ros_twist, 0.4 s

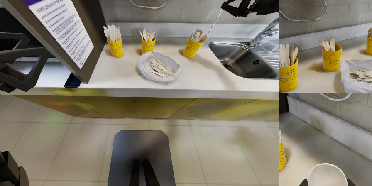R 723 -353 268, 69 69 -21, 71 -70 0, 30. L 395 266 266, 82 -57 4, -57 -82 0, 99. Base. Camera 218 26 363, 51 -1 -86, 0 -100 1

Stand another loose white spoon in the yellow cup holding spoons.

right_twist: {linear: {x: 0.029, y: -0.022, z: 0.001}, angular: {x: 0.10, y: -0.11, z: 0.00}}
right_gripper: {position: 0.024}
left_twist: {linear: {x: 0.000, y: 0.000, z: 0.000}, angular: {x: 0.00, y: 0.00, z: 0.00}}
left_gripper: {position: 0.099}
cmd_vel: {linear: {x: 0.000, y: 0.000}, angular: {z: 0.000}}
